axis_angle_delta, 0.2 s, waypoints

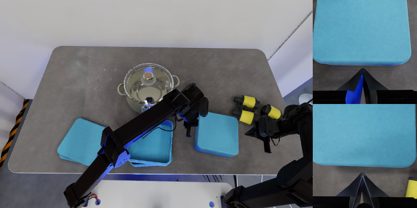R 270 -396 107, 7 46 -88, 99 -16 -1, 0. L 307 -170 113, -8 -53 -84, -99 16 0, 0. Camera 50 11 795, 46 0 -89, 3 -100 2

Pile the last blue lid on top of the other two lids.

right position: 0.0 0.0 0.0
left position: 0.2 -0.2 -0.9; rotation: 0.89 0.22 -0.41 1.1
